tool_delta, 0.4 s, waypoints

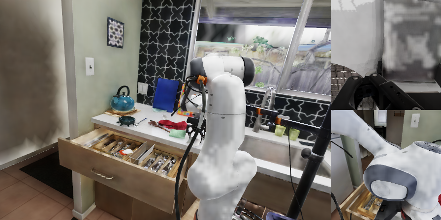R 254 486 999, 1 100 0, -93 1 37, 72. Camera 490, 3 28 96, 99 -11 0

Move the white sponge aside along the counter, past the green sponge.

R500501498499501501515
